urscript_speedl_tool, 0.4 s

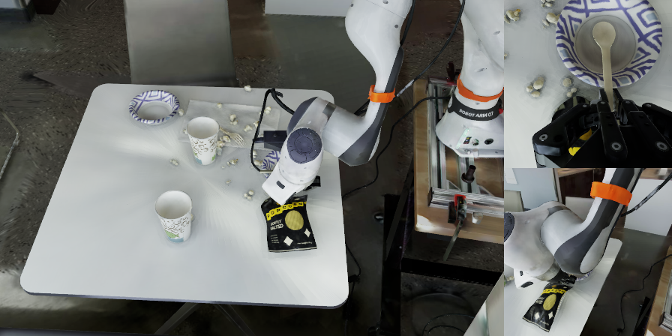R 98 1064 907, -1 90 43, 100 0 2, 13. Camera 1105, 0 73 68, 100 0 0

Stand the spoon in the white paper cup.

speedl(in_tool([0.000, 0.000, -0.001, -0.01, 0.00, 0.00]), a=5)
rq_move(254)
